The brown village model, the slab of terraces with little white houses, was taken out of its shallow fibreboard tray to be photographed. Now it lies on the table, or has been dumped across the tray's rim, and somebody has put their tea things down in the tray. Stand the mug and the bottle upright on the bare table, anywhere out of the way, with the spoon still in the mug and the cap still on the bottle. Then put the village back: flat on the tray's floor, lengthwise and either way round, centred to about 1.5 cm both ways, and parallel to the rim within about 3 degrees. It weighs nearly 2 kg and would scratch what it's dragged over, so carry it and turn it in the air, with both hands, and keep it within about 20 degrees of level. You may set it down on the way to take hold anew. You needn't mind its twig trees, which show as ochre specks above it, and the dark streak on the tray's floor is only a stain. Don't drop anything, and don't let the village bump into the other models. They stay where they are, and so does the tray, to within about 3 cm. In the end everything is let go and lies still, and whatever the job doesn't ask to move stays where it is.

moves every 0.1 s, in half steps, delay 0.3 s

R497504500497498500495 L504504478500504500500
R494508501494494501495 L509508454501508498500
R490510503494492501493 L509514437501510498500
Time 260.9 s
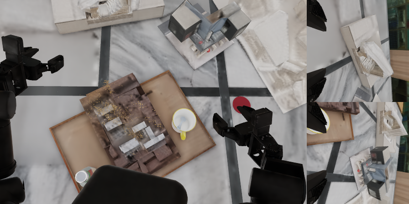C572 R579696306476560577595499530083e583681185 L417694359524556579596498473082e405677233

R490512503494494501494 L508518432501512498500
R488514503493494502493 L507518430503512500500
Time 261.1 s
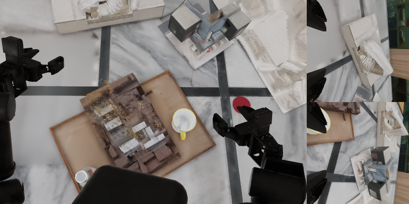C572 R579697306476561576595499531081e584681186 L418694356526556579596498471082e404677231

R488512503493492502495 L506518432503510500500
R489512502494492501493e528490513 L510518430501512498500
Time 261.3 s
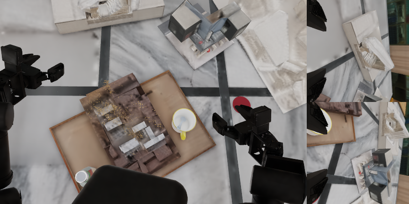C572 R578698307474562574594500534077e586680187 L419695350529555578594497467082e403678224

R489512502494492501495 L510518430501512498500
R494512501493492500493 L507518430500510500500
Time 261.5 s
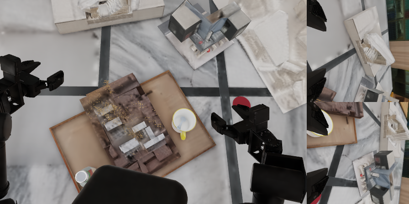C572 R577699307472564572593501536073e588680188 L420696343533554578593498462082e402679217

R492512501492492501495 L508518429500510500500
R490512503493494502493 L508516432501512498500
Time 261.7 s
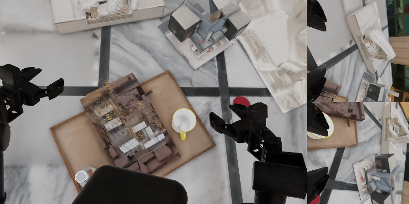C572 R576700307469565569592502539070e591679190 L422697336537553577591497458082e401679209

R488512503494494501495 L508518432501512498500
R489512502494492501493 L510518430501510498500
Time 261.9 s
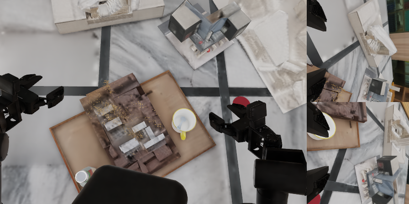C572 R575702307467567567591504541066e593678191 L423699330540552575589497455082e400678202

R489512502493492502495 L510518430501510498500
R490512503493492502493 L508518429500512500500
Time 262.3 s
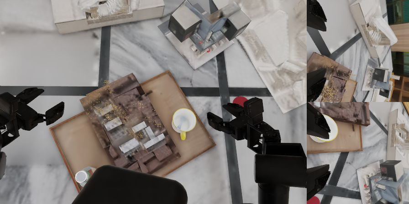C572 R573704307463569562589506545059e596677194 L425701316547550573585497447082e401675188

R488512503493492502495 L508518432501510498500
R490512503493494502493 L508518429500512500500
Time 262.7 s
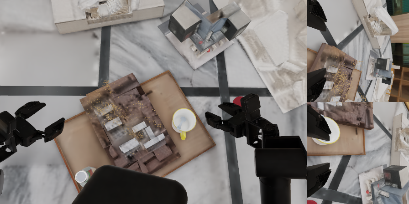C572 R571706308460572556586509550052e600676198 L427704303554548569580497440082e403671175

R489512502493492502495e526482519 L508516432501510498500
R496512505493494500494 L507520430500510500500
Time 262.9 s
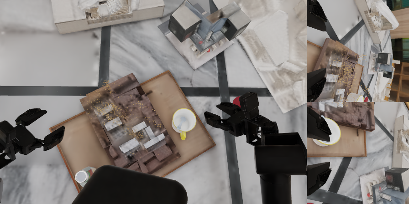C572 R570708308458573554585511551049e601675200 L428705296557548567577498436082e405668169

R492512504493492500500 L507518430500510500500
R490512503494492501500 L507518430500510497500
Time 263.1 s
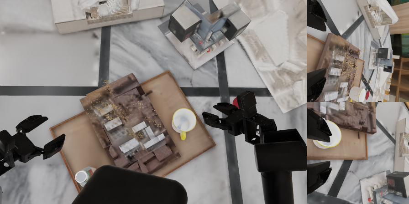C572 R569709308456574551583513554045e603674201 L430706289560546565574498433082e407666164

R490512503494492501500 L507518430500510497500
R489512502493492502500 L507518430501510498500
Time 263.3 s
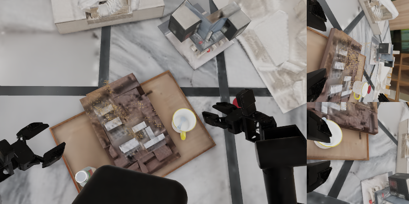C572 R568710308455575548582514555042e605672203 L431707282563546563571499430082e409663160

R489510502493492502500 L507518430500510500500
R489510502493494500500 L507518430500510500500e500462473
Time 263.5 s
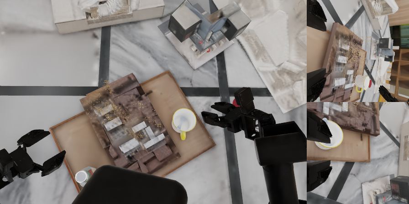C572 R567711308454576545580515557041e606671205 L432708275566545560568498427082e412660156

R490510503493494500500 L508516432501512498500e493460475
R490512503493492502500e518482523 L510518430500512497500
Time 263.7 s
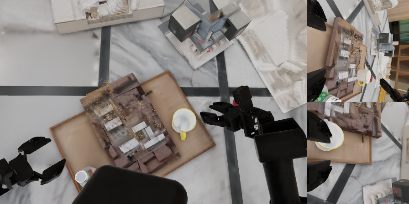C572 R566713308452577542579517559041e607671207 L433710268569544558565499424082e413657153

R490512503493492502500e519480521 L510518430500512497500
R495512504496494499500 L510516433501510498500
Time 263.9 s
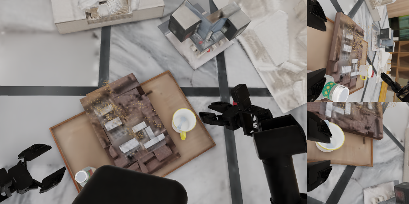C572 R565714308451578539577519561041e608670209 L434711262571543556562500421082e414654150

R492510504496494499500 L508516442500508500500e495470486
R493508502494496501500 L508512456498506499500e484470491
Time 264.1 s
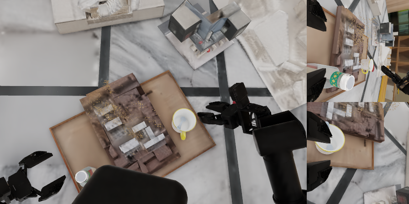C572 R564715308449578535575521562041e610668212 L435712255574542552558500418082e414651148

R496504502496496502500 L506510462498506499500
R496504499 L507508468498506499500
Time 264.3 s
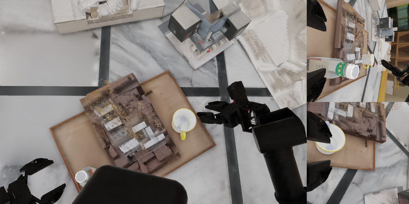C572 R563716309448579533574522564041e611667213 L436714249576542550555500416082e415649147

R496504502497496500500 L506508472
R496504502e509488512 L504506478501504498500
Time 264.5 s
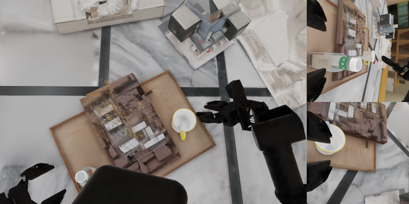C572 R563717309448580531573523564041e612666215 L436714245577542548553500415082e414647146

R498502503 L503506480e486486499
L502504487e482482501
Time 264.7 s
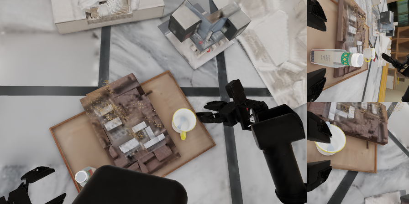C572 R563717309447580529572524565041e612666216 L437715242578541547551500414082e414646146

R499502502 L504504485
R499502502498498499500 L504504485498502499500
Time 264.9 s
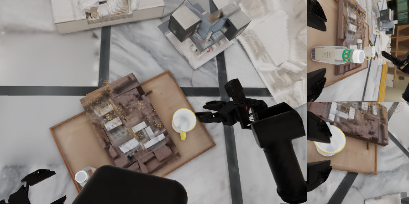C572 R562718309447580528571525565041e613665217 L437715240579541546550500414082e414645145

R497502500e508488509 L502504487
L502504487500502500500
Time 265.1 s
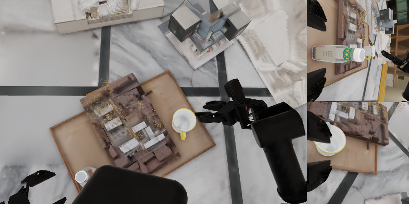C572 R562718309447580528571525565041e613665217 L437716239579541546550500413082e412644146

L501502488
L500502493
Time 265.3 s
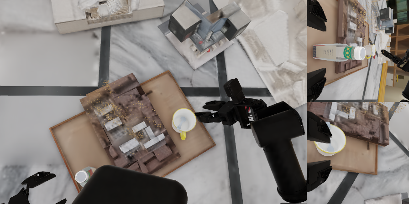C572 R562718309447580527571525566041e613664217 L438716238579541545550500413082e412643145

L501502496e490494503
Le490494503
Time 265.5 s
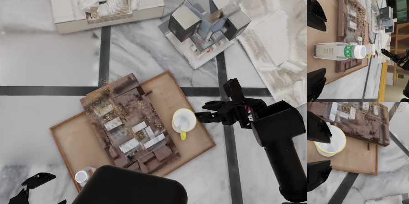C572 R562718309447580527571525566041e614663218 L438716237580540545549501413082e412643145

hold
hold
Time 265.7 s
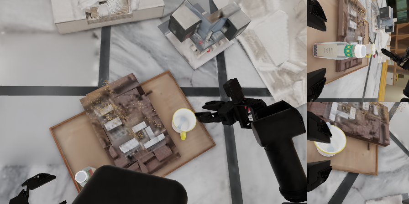C572 R562718309447580527571525566041e614663218 L438716236580540545549501413082e412643145

hold
R494516501 L520510510
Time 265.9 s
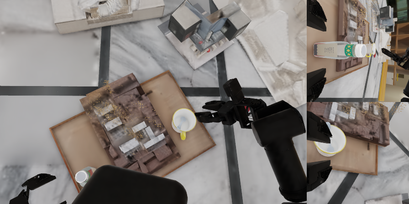C572 R562718309447580527571525566041e614663218 L438716236580541545549500413082e411642145

R489534502 L539520521
R484544501 L553524529
R484546498 L555524533
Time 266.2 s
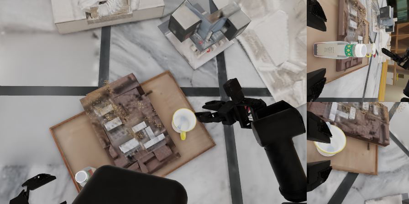C572 R562719309447580527571525566041e614663218 L438717236580541545549500413082e411643145

R484546501 L557522534
R484548501 L557522534e498528516
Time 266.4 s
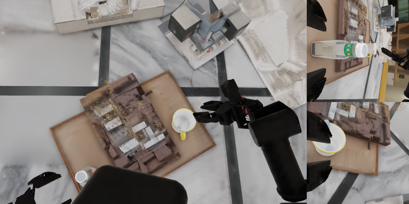C572 R560722309447580527571524566041e613665218 L443720238579541545549500413082e412645146

R486542499 L550520530e495524516
R487536500 L547518525
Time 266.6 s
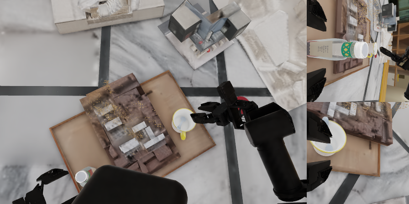C572 R559727310447580527571524566041e611666217 L448722241579541545549500413082e413648147

R492526501 L531512518
R494516501 L519504514
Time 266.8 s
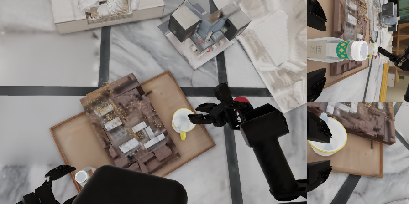C572 R557731310447580527571525566041e610668217 L453725244579541545549500413082e414651148

R497506500499500502460 L508502509500500500460
R499502502499500502460 L504500505500502500460
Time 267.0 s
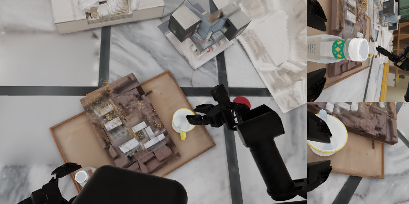C572 R556735310447580527571525566041e609669218 L457727246580541545549500413082e414653149

R500500500500500500469 L502498504502502501460
R498500499500500500489 L500498503502500501460
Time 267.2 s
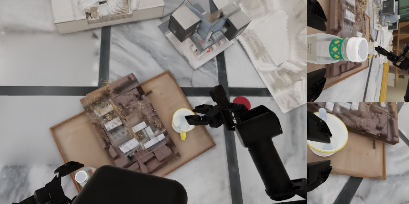C572 R556736310447580527571525566036e609669218 L459727247580541544549499413081e414654150

R500502497500500500494 L500498503500500500460
R500502497500500500494 L500498503500500500460
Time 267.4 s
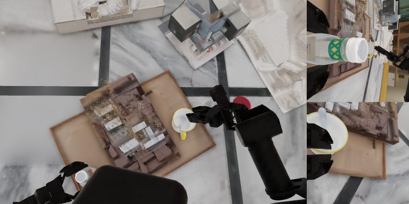C572 R556736310446580527571525566009e609669218 L459727247580541544549499413061e414654150

R500502497500500500494 L499498502502500501460
R500482497 L500480500
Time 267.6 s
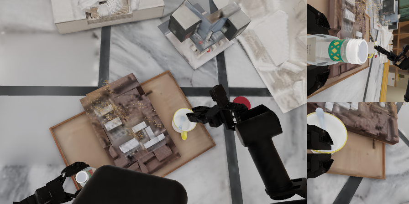C572 R556736310446580527571525566007e609669218 L459727247580541544548500413057e414654150

R500464500 L500462500
R498446506 L499452502
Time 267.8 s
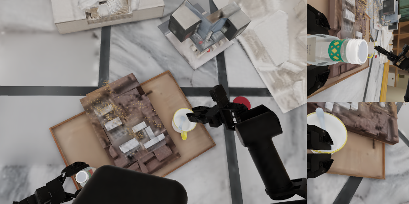C572 R556736310446580527571525566007e609669218 L459727247580541544548500413057e414654150

R498440509 L497450500e485464486
R497452508 L498460499e484470491
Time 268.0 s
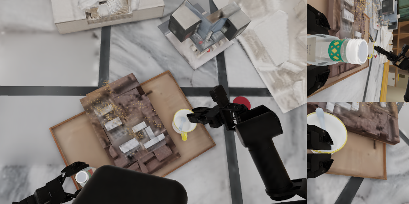C572 R556735309447581526571526565007e609669218 L459725247580541544548500412057e414653149

R498464506 L500474497
R498478503 L500488497
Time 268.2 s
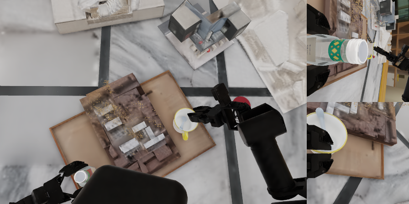C572 R556730309447581526571526565007e610668218 L459720248580541545549500413057e413650148

R498486506 L499494502
R498492506 L499498502
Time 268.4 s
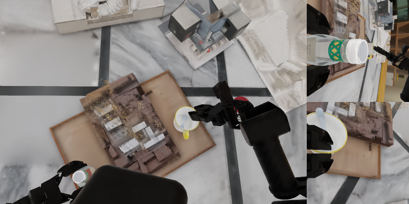C572 R556726309447581526571525565007e610667219 L459716248580541544548500413057e412647147

R498492503
R498494503
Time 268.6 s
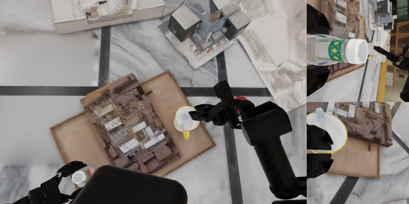C572 R556725309447581527571525565007e610667219 L459716247580541544548500412057e412646147

R498494503
R498494503
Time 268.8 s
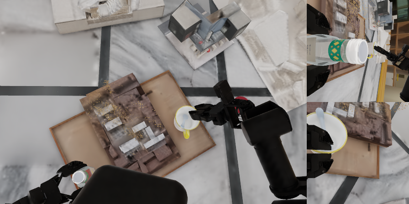C572 R556725310447580527571525565007e610667219 L459715247580541544548500413057e412646147

hold
hold
hold
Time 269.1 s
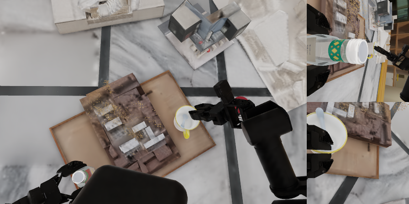C572 R556724310447580527571525566007e610667219 L459715247580541544549500413057e412646147

hold
R511500508500502500494 L487500518500498500490
R522500517500506500494 L475500537500494500490
R532502524500508500494 L466502552500492500490
R533502527500510500494 L464502555500490500490
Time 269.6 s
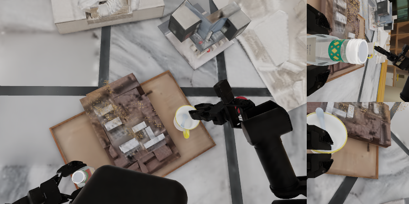C572 R556724310446580527571525566007e610667220 L459715248580541545549500413057e411646147

R535504526500510500494 L462502559502490501490
R535504526501510498494 L462502559502492501490
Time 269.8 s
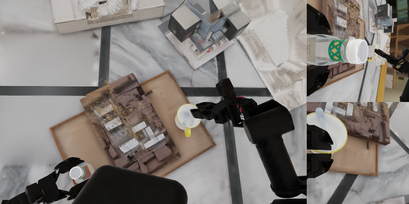C572 R558724312447580528572526564007e610667220 L456715252579541546551500414057e410648148

R535504526500510497494 L462502559500492500490
R534502528498510499494 L463500560500490500490
